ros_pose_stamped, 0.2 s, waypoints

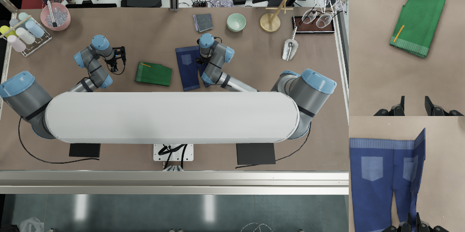R 489 -220 130, 2 -14 -99, 13 -98 14, 12. L 450 363 175, 1 0 -100, -99 -16 -1, 41. Camera -143 -22 1530, 20 1 -98, 0 -100 -1
right_pose: {position: {x: 0.4893, y: -0.2200, z: 0.1302}, orientation: {x: 0.995, y: 0.067, z: 0.006, w: 0.071}}
right_gripper: {position: 0.0117}
left_pose: {position: {x: 0.4505, y: 0.3632, z: 0.1754}, orientation: {x: -0.763, y: 0.646, z: -0.003, w: 0.002}}
left_gripper: {position: 0.0415}

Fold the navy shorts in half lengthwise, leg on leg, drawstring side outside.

right_pose: {position: {x: 0.4692, y: -0.1201, z: 0.1402}, orientation: {x: 0.967, y: 0.083, z: 0.021, w: 0.238}}
right_gripper: {position: 0.0000}
left_pose: {position: {x: 0.4506, y: 0.3633, z: 0.1760}, orientation: {x: -0.763, y: 0.646, z: -0.005, w: 0.004}}
left_gripper: {position: 0.0420}
